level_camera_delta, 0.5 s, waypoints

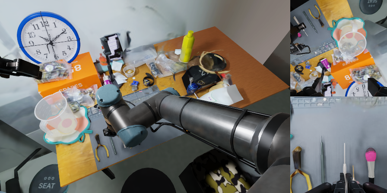R -118 704 287, -1 100 0, 93 1 37, 6. L -342 340 316, 2 88 47, -100 0 6, 88. Camera 752, -1 82 58, 100 1 0

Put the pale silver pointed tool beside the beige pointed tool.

R491532492500498500496
